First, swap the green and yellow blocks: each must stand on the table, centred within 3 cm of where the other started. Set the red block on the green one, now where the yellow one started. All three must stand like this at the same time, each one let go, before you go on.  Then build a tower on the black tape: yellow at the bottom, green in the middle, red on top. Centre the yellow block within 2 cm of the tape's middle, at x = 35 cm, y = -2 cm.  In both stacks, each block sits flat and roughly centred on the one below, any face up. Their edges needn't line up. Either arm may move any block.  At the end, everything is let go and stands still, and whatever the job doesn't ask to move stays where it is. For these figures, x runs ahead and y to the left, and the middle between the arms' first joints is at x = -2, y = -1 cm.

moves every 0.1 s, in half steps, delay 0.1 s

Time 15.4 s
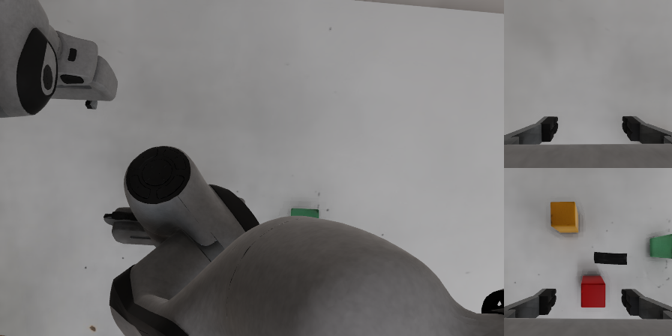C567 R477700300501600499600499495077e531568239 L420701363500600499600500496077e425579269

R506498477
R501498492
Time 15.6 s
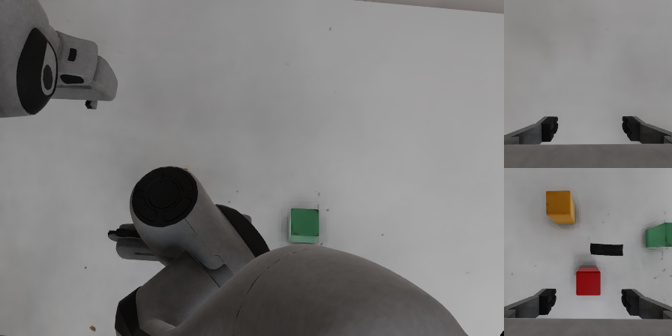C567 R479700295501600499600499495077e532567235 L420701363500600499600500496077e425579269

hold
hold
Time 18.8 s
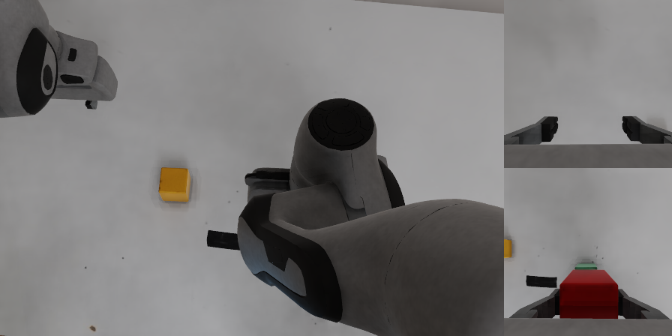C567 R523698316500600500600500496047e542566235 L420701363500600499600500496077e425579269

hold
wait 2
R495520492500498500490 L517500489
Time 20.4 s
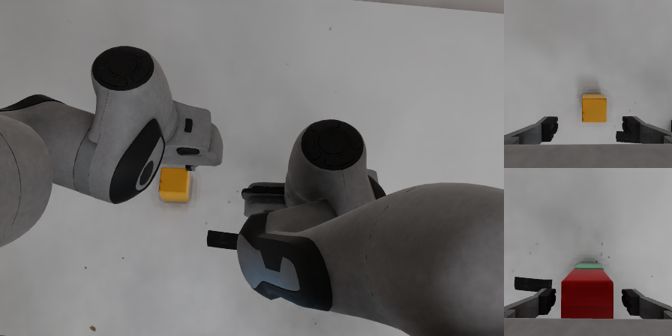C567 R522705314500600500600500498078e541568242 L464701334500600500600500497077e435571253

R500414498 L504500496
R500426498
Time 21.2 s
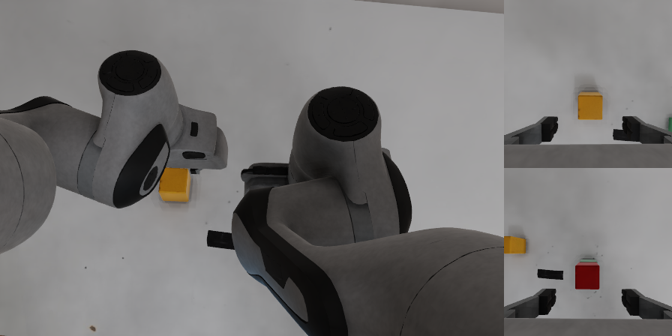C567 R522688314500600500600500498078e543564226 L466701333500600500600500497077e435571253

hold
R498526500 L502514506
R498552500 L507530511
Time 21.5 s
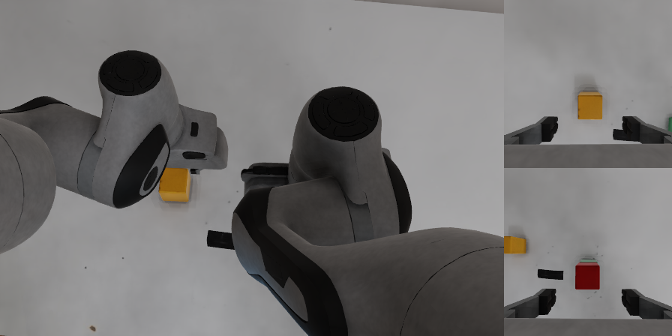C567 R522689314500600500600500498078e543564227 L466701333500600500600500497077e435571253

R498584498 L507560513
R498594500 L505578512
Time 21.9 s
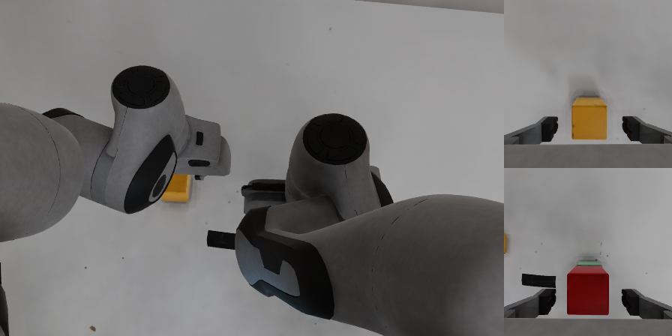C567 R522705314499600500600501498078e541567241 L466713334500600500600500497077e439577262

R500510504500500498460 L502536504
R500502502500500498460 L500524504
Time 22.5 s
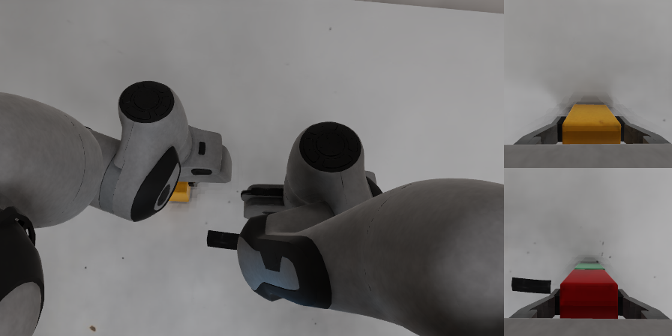C567 R522708314500600500600500498047e541569245 L466720335500600500600500497047e441581267

L500502502500500500460
L500502502500500500460
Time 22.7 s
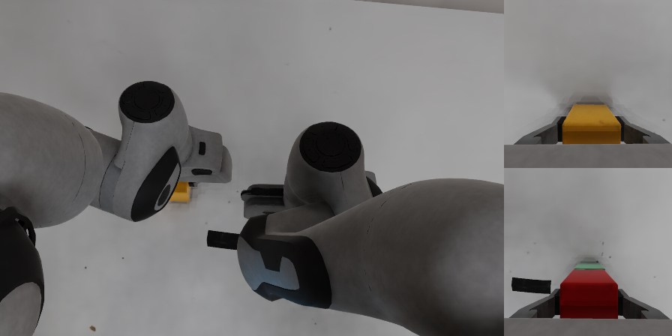C567 R522708314500600500600500498047e541569245 L466720335500600500600500497047e441581267

R500480500
R500458500
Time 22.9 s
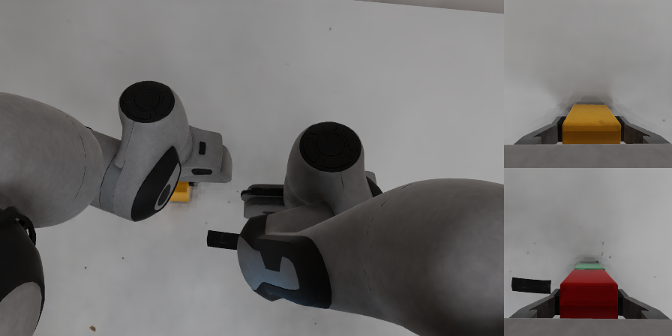C567 R522708314500600500600500498047e541568244 L467720335500600500600500497047e441581267

R530434496 L500482502
R557426489 L500462500
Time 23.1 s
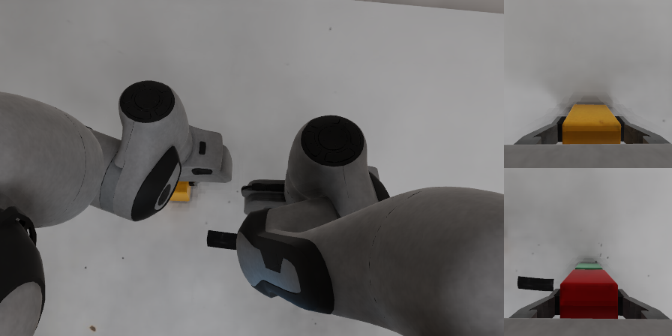C567 R523703315500600500600500498047e542567239 L467720335500600500600500497047e441580267

R595446484 L520438478
R609464483 L541430455
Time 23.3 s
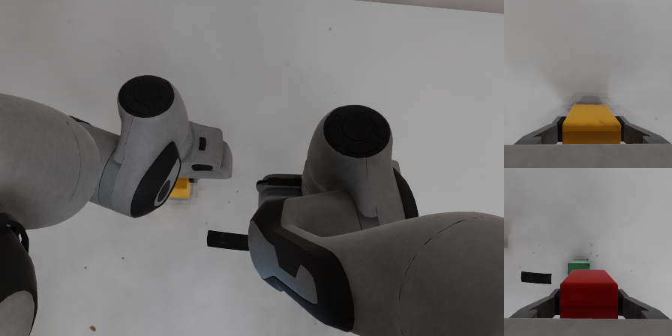C567 R530695313500600500600500498047e544565231 L467716335500600500600500497047e440578264

R617480483 L568454426
R617480485 L576478418
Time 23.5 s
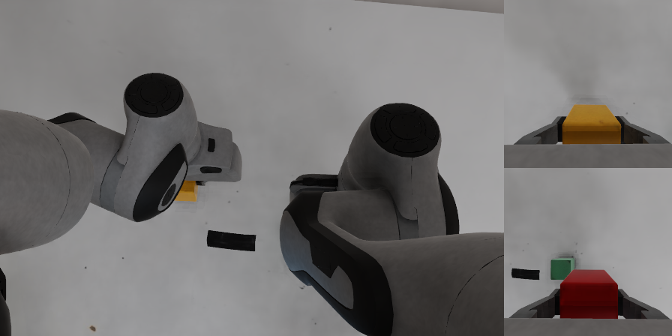C567 R542693312500600500600500497047e546564226 L473709329500600500600500497047e440575258

R615478485 L574496420
R615480485 L569494428
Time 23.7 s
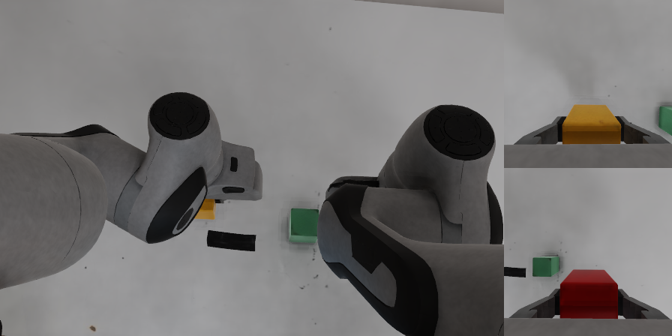C567 R554690310500600500600500497047e548563222 L481708321500600500600500497047e441573253

R611480485 L550494446
R605480486500502500490 L537496459
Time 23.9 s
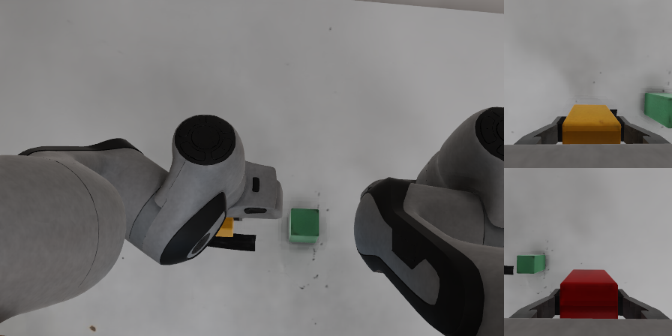C567 R566689309500600500600500497047e550563220 L488708314500600500600500497047e443572251

R577484490 L513498483
R558490493 L502496494
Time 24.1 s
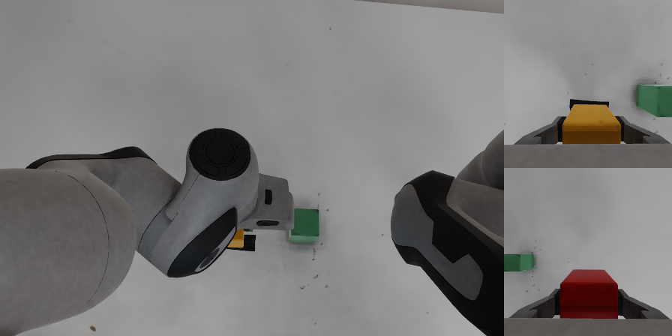C567 R576687307499600500600501496047e551563219 L492708310500600500600500497047e443572249

R524494498 L494496500
R508498499 L496496500
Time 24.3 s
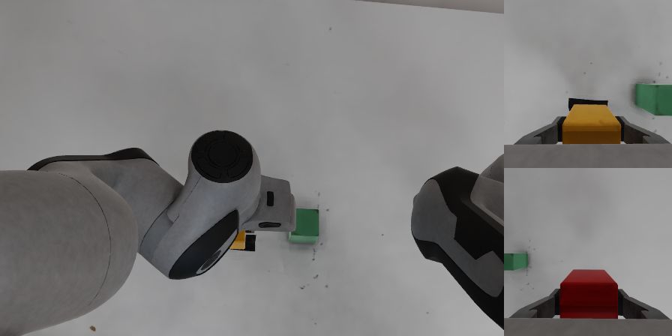C567 R581686307499600500600501496047e552563219 L492708310500600500600500497047e444572249

hold
hold
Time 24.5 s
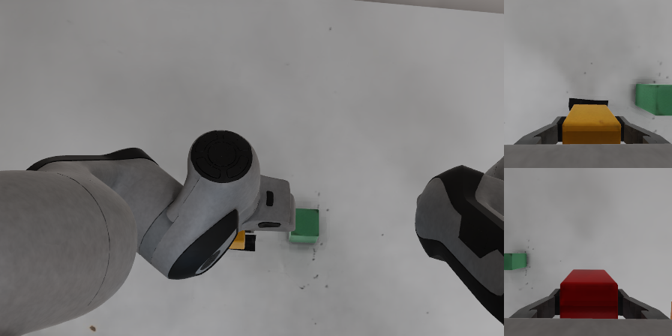C567 R581686307499600500600501497047e552563219 L492707310500600500600500497047e443572249

hold
hold
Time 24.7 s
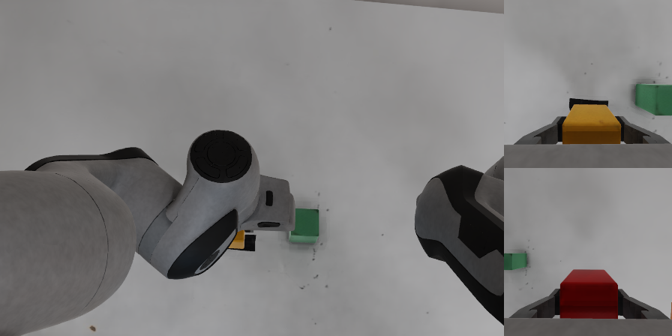C567 R581686307499600500600501497047e552563219 L491707310500600500600500497047e443571249

hold
hold
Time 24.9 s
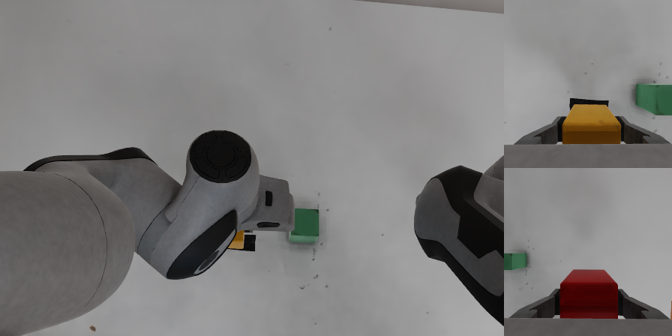C567 R581686307500600500600500497047e552563219 L491707310500600500600500497047e443571249

hold
L500516500
L500534500
L500552502
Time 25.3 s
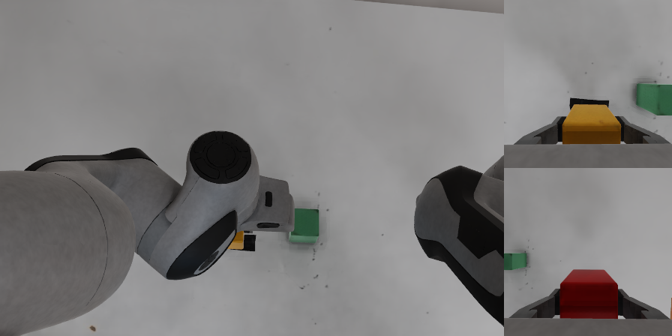C567 R581686307500600500600500497047e552563219 L491709310500600500600500497047e444572250

L500556506
L499540508
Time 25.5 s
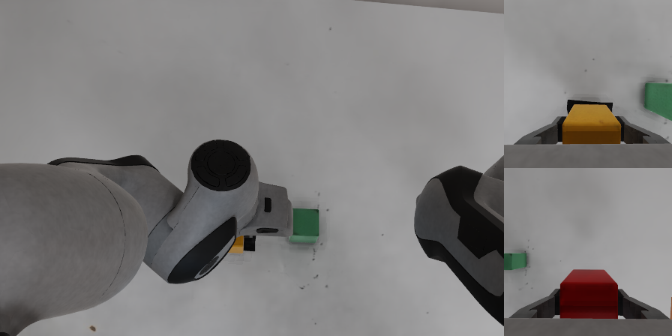C567 R581686307500600500600500497047e552563219 L491714310500600500600500497047e446574254

L498526506
L500512504
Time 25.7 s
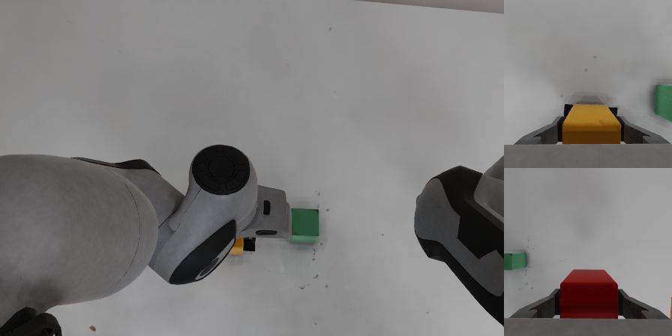C567 R581686307500600500600500497047e552563219 L491718310500600500600500497047e448576256

L500510502
L500508502500502500532
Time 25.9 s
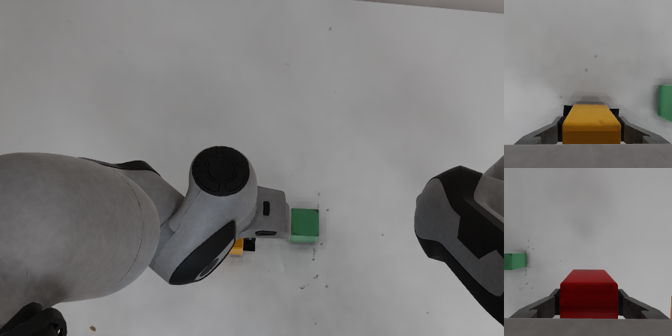C567 R581686307500600500600500497047e552563219 L491719310500600500600500497047e448577257

L500504502500502500532
L500502504500500500531
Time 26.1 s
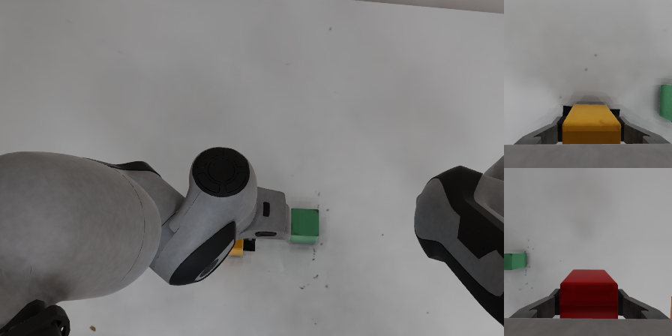C567 R581686307500600500600500497047e552563219 L491719310500600500600500497057e449577257

L500502502500500500511
hold
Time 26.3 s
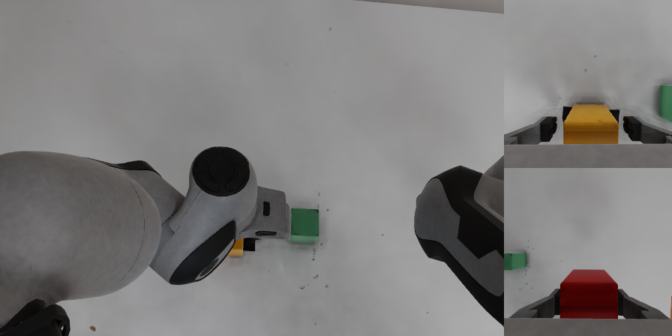C567 R581686307500600500600500497047e552563219 L491719311500600500600500497080e449577258

hold
hold
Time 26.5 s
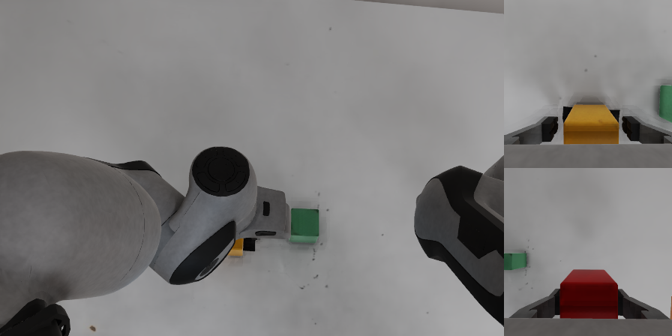C567 R581686307500600500600500497047e552563219 L491719311500600500600500497077e449577258

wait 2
L500480502
L500458500
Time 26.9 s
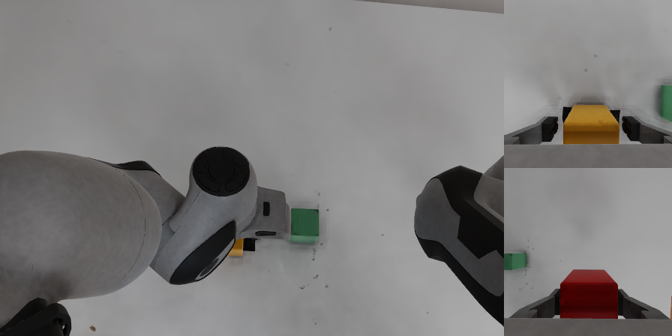C567 R581686307500600500600500497047e552563219 L491719311500600500600500497077e448577257

L514422501
L526406498
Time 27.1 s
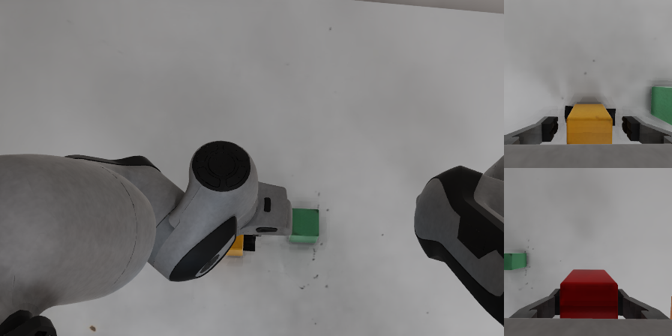C567 R581686307500600500600500497047e552563219 L491714311500600500600500496077e446575254

L568428503
L599460508
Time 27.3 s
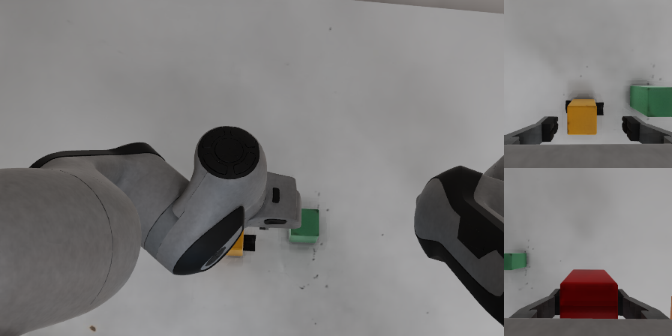C567 R581686307500600500600500497047e552563219 L495704312500600501600500496077e444572249

L617492513
L608498516
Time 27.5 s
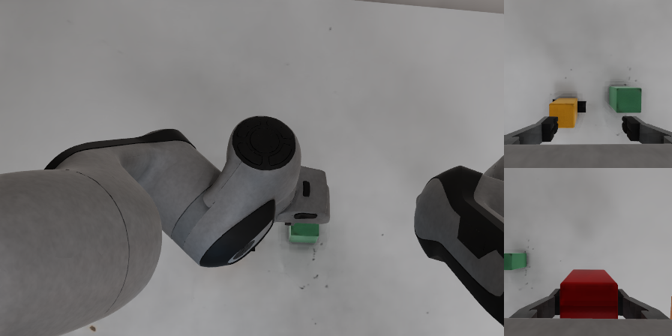C567 R581686307500600500600500497047e552563219 L507701312500600500600500496077e446572249

L575494512
L557494508
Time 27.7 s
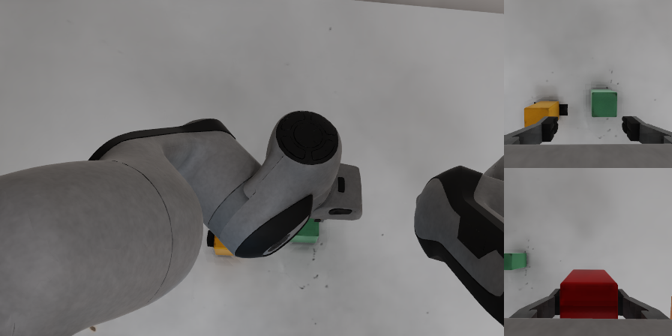C567 R581686307500600500600500497047e552563219 L517701314500600500600500496077e451575252

L524498504
L506500504
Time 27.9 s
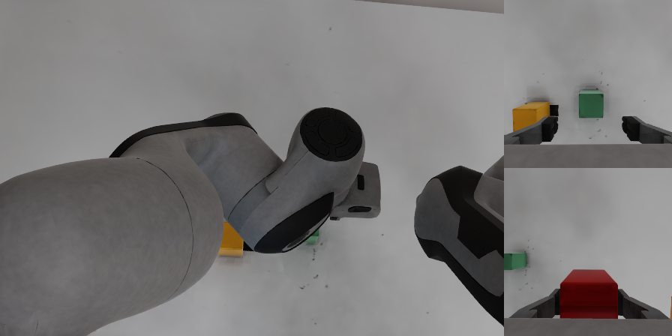C567 R581686307500600500600500497047e552563219 L522701314500600500600500496077e453577253

hold
hold
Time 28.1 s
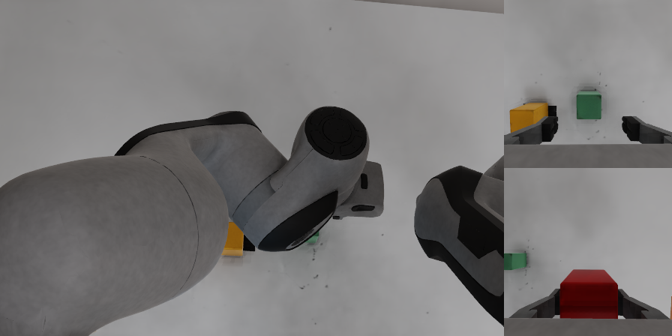C567 R581686307500600500600500497047e552563219 L523701314500600500600500497077e454577253

hold
hold
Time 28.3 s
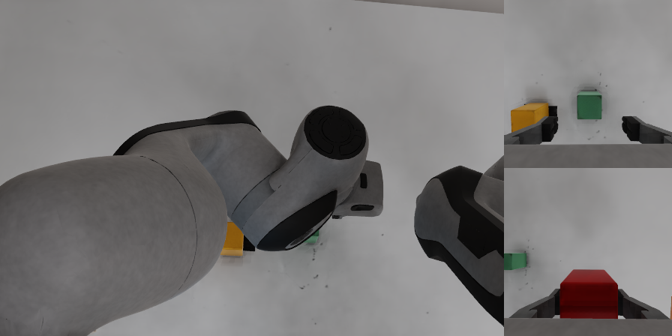C567 R581686307500600500600500497047e552563219 L522701314500600500600500496077e453577253

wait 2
L502516506
L505532512
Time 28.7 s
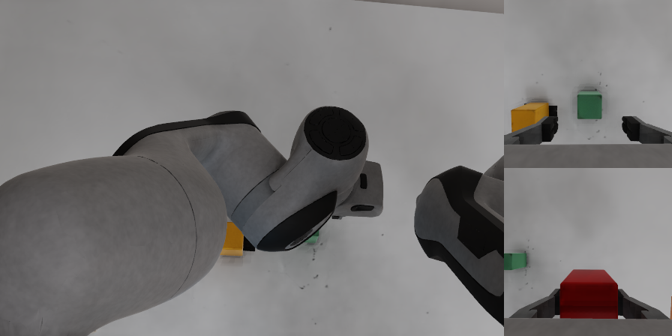C567 R581686307500600500600500497047e552563219 L522701314500600500600500497077e454577253

L507562513
L505578510
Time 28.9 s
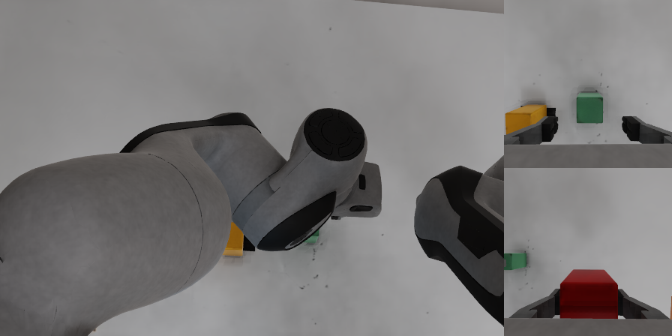C567 R581686307500600500600500497047e552563219 L523705315500600500600500497077e455579256

L502574506
L502558504
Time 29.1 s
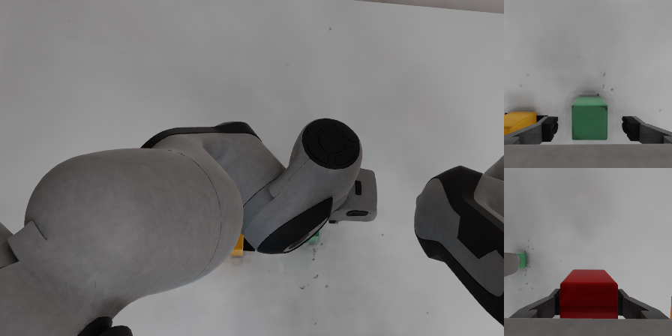C567 R581686307500600500600500497047e552563219 L523713316500600499600500497077e458583259

L504536504
L502524502
